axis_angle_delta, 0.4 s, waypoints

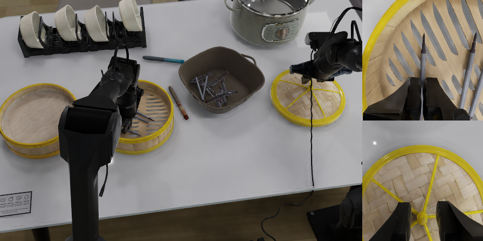R 431 -354 74, 44 -6 -90, -15 -99 -1, 24. L 381 184 45, 2 10 -100, 79 -61 -4, 2. Camera -298 165 966, 59 -12 -80, -18 -98 1

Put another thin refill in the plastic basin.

right position: 0.0 0.0 0.0; rotation: 0.61 -0.30 -0.73 0.1; gripper: 2.4
left position: 0.7 -1.2 9.1; rotation: -0.24 -0.50 -0.83 16.4; gripper: 0.0
